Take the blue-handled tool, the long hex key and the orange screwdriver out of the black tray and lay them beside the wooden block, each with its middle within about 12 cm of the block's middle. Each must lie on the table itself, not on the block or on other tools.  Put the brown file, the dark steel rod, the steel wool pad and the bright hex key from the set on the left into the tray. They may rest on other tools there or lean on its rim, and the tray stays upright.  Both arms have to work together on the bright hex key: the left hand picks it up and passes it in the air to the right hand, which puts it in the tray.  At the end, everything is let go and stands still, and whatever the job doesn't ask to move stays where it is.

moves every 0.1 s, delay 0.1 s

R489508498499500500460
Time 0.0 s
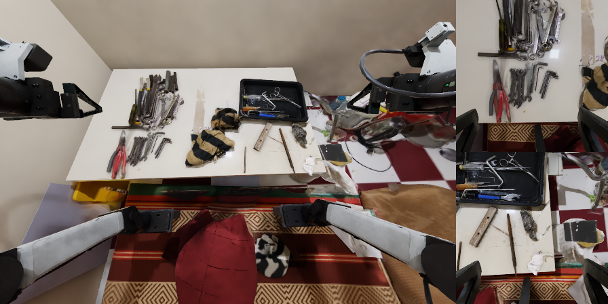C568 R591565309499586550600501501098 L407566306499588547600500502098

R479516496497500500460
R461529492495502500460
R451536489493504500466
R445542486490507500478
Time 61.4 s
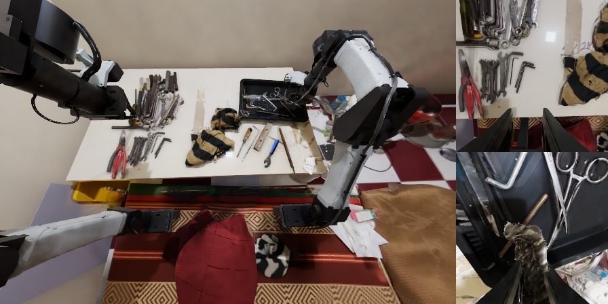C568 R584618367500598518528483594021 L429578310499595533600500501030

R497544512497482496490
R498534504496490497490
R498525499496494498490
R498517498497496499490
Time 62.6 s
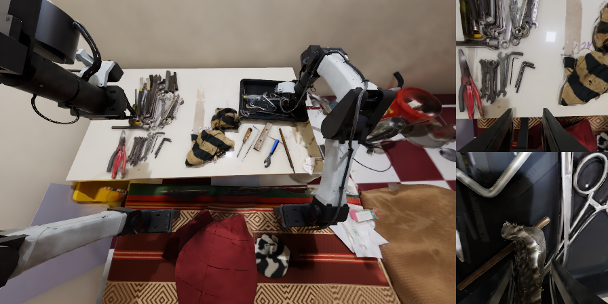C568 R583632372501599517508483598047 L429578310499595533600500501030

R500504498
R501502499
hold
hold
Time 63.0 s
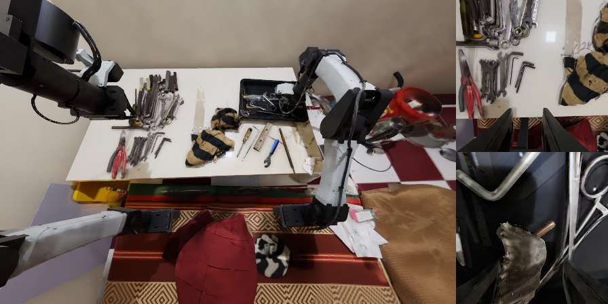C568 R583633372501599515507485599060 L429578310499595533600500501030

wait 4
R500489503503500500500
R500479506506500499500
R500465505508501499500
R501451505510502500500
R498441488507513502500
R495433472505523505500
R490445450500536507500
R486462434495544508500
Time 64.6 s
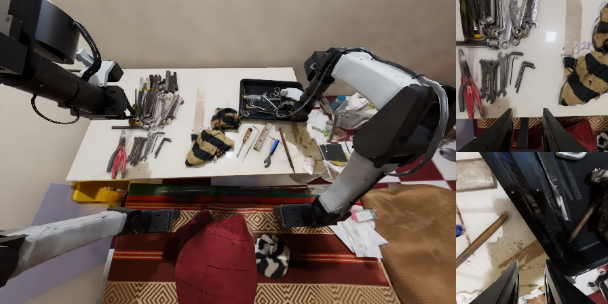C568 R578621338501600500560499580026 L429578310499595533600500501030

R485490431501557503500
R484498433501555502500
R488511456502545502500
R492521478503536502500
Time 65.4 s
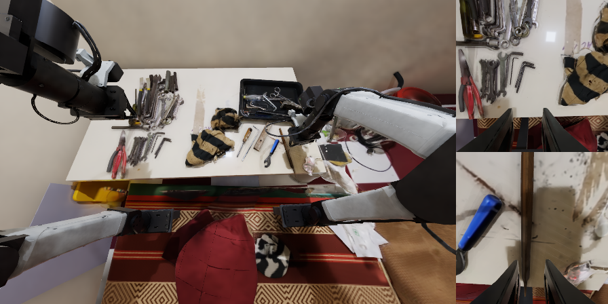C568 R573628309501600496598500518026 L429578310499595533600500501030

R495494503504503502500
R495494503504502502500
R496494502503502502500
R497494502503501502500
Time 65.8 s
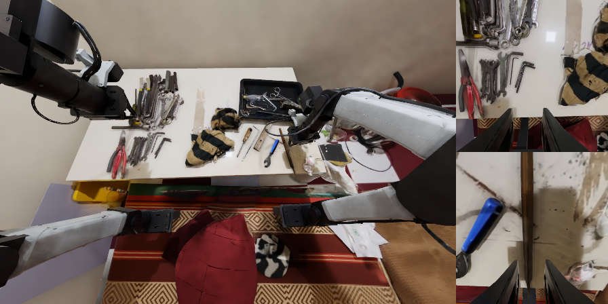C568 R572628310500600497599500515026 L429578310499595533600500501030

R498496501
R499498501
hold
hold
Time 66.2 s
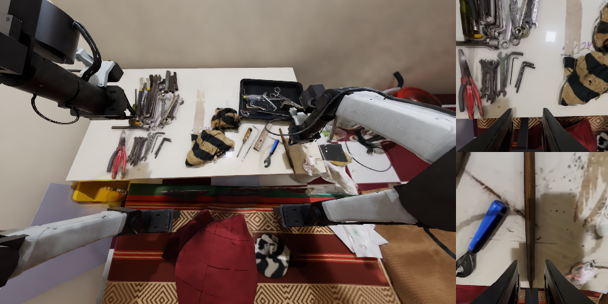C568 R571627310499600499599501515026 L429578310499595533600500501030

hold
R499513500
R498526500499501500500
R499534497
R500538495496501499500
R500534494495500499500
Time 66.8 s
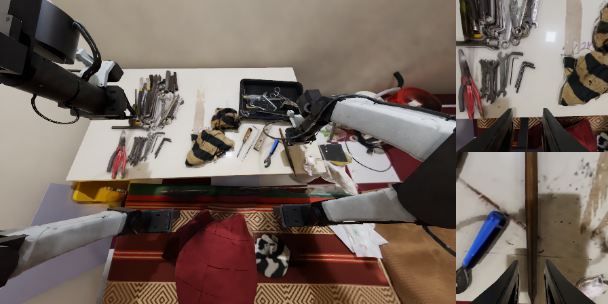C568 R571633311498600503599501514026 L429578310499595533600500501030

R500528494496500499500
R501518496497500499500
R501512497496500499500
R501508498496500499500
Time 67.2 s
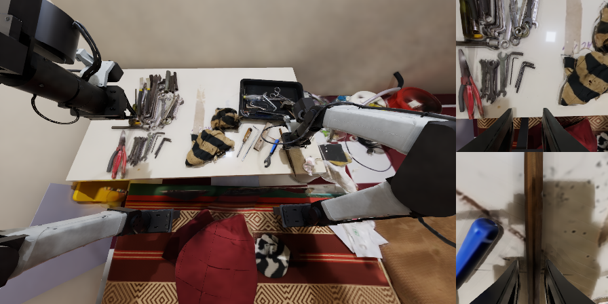C568 R571640311498600502599501514026 L429578310499595533600500501030

R501507499497500499500
R501505500
R501505501
R501505501
R501505501
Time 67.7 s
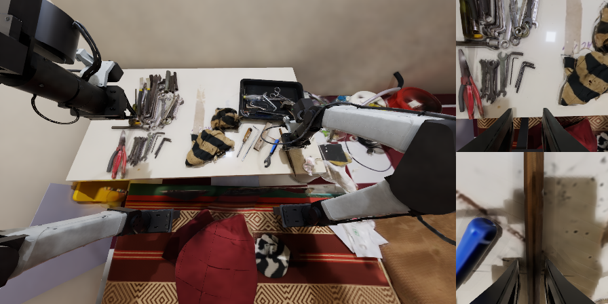C568 R571641310499600500599501514026 L429578310499595533600500501030

R501503501499500499474
R501503502499500499474
R501503501499500500488
R501502501499500499488
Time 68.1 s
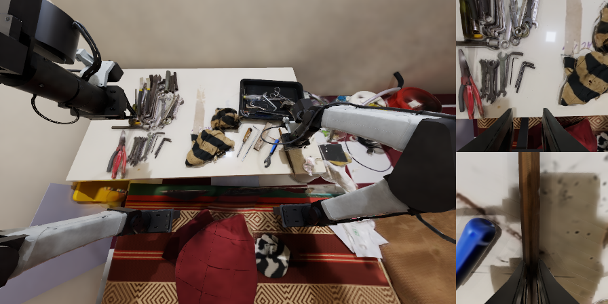C568 R571641310499600500599501514012 L429578310499595533600500501030

R501503501499500499488
R501502501
R501502500
R501502499
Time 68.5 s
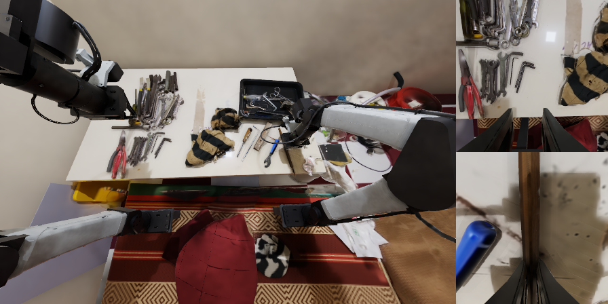C568 R571641311499600500599501514012 L429578310499595533600500501030

R500502499
R500502499
R500502499
R500502499
R500502499
R499481507503500500490
R498460514506500501490
R498441517508500501490
R498428518510500501490
R498426515509500501490
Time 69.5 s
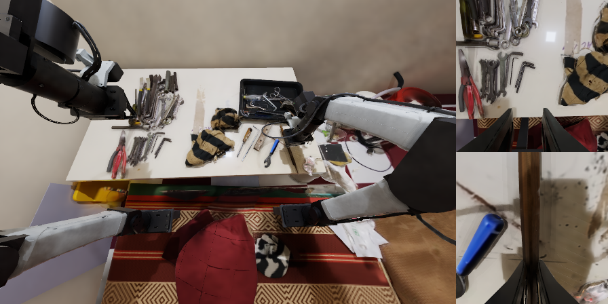C568 R570632312499600497599501514012 L429578310499595533600500501030

R498431514507500501490
R492452529505485500490
R486471545505469500490
R484491551502456499490
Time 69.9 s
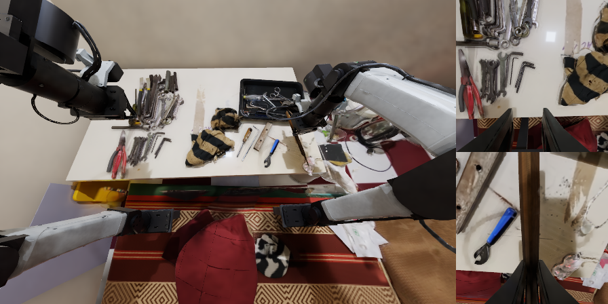C568 R570615315499600499599501516012 L429578310499595533600500501030

R485501545499448499490
R486498544501444499490
R486492548503442500490
R485489551506441500490
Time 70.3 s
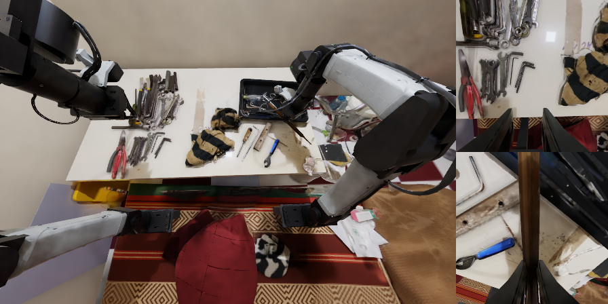C568 R564616334499600497579503562012 L429578310499595533600500501030

R485490552507441499490
R485496553509443498490
R484502554511445498490
R489518539508460498490
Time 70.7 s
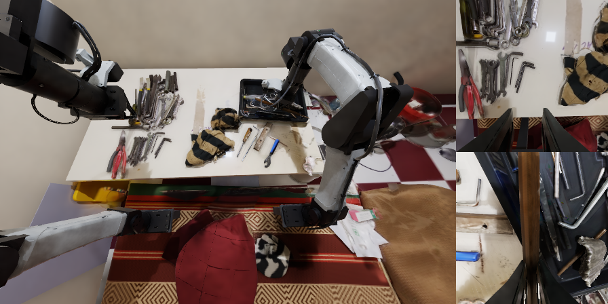C568 R559617352499600503535498594012 L429578310499595533600500501030

R495532522504475498490
R499534509499487498490
R502535498493492497490
R502528496493495497490
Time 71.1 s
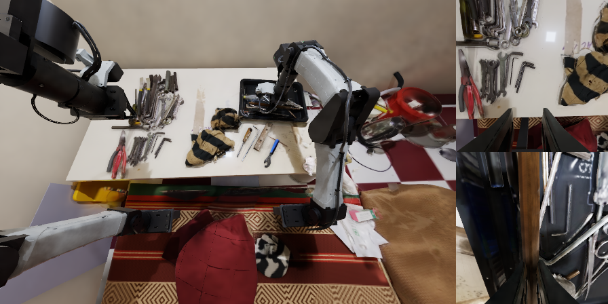C568 R557628360498600505511495599012 L429578310499595533600500501030

R502519499496496498490
R501502502500497499490
R501497503
R502497502
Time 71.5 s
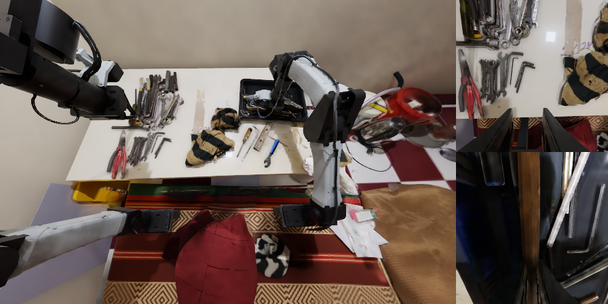C568 R557635360500600500509500600012 L429578310499595533600500501030

R502497501
R502497501
R502497501
R502497501501498499514
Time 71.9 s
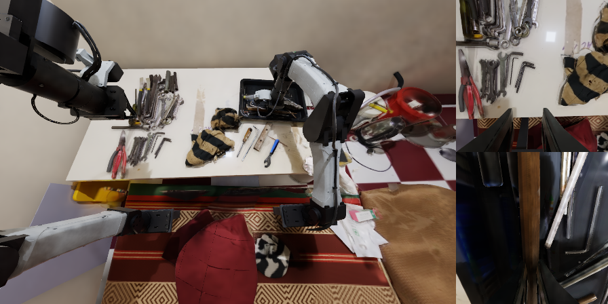C568 R557635360500600500509500600012 L429578310499595533600500501030

R501497500501499499514
R501497500501500499512
R501497500
R500497500
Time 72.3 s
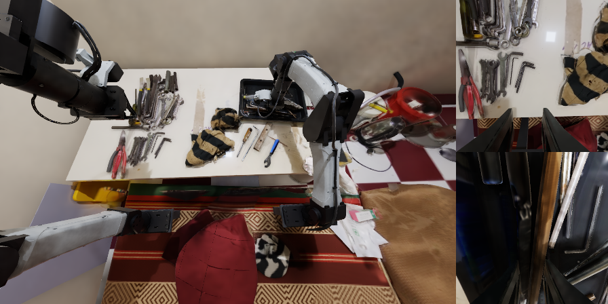C568 R557635360500600500508500600025 L429578310499595533600500501030

R500497500
R499497500
R499497500
R499497500
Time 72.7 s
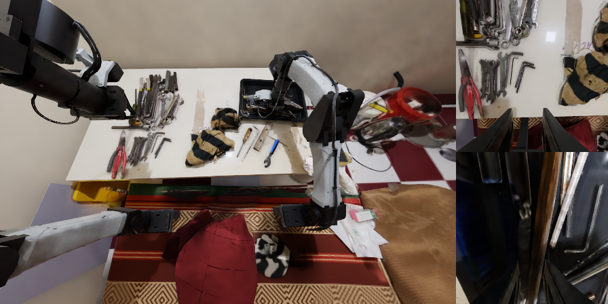C568 R557635360501600500508500600025 L429578310499595533600500501030

R499497500
R500498500
R500498500
R500498499
R500498499
R500498499
R500497500
R500497500
R500497500
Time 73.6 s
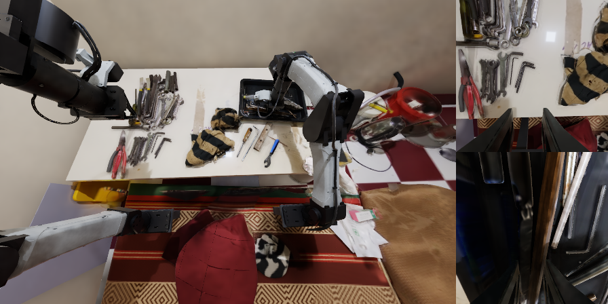C568 R557635360501600500507500600025 L429578310499595533600500501030

R500498500
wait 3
R499491503502500501500
R499481506505500501500
R499464507509506502500
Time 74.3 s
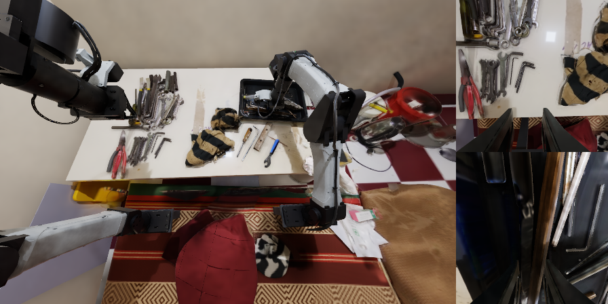C568 R557634360501600500508500600025 L429578310499595533600500501030

R499448507511512502500
R504438493510526503500
R509438480508538504500
R516449463503547505500
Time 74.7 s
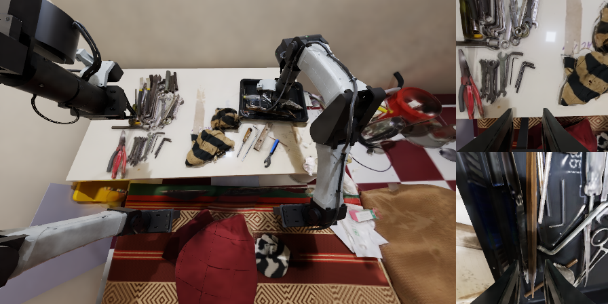C568 R557622360499600508518492598025 L429578310499595533600500501030

R520461453499551505500
R522473450499554506500
R523477452502555507500
R525477455504556508500
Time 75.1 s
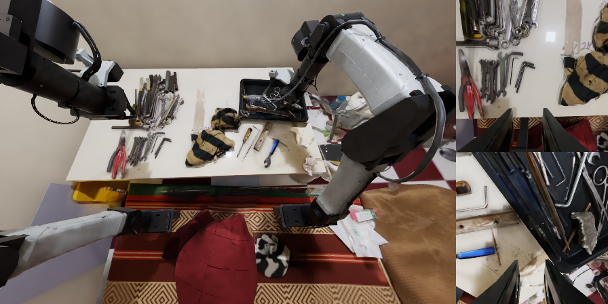C568 R561603342499599512564491576025 L429578310499595533600500501030

R525475458506556508500
R525476457506556510500
R525477456506556511500
R526475453506555511500
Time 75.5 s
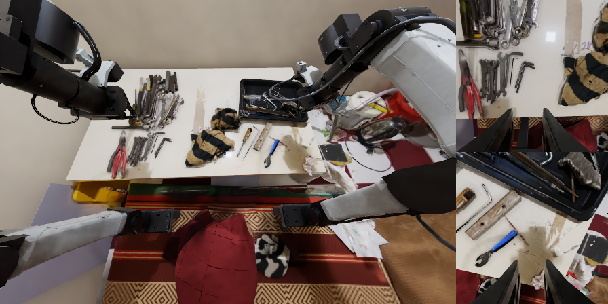C568 R567592326499598520595495532025 L429578310499595533600500501030

R526473450506553512500
R524478456504543510500
R521483465502534508500
R513495483499521505500
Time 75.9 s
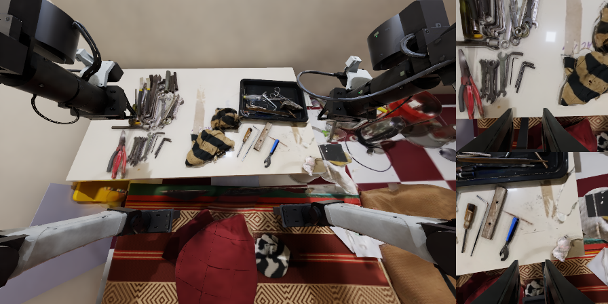C568 R574581309499595530599506484025 L429578310499595533600500501030

R507504495497512502500
R504509502496506501500
R504509502496504500500
R504509502496502500500
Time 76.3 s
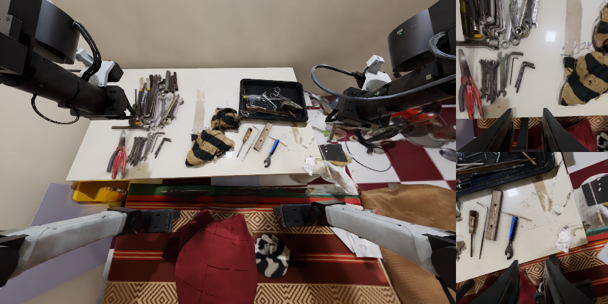C568 R576578306500595532596510473025 L429578310499595533600500501030

R504509502496502500500
R503508503496501499500
R501506502
R501503501
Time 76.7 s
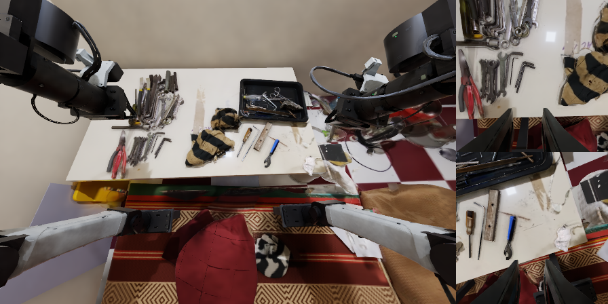C568 R577580306500596529595509471025 L429578310499595533600500501030

hold
hold
hold
hold
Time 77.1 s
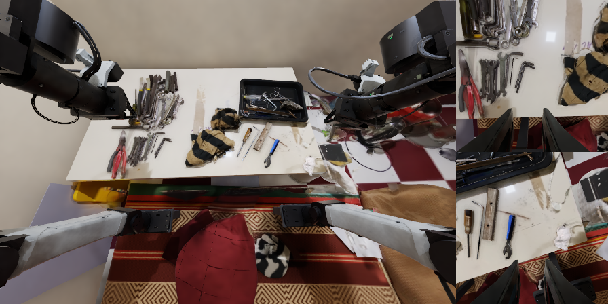C568 R577581306500596528595508471025 L429578310499595533600500501030

hold
hold
hold
hold
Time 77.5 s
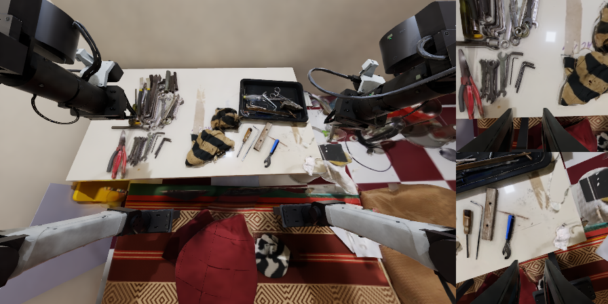C568 R577581306501596528595508470025 L429578310499595533600500501030

hold
hold
hold
hold
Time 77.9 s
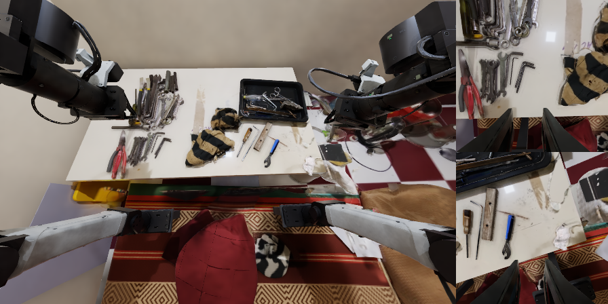C568 R577581306501596528595508470025 L429578310499595533600500501030

done
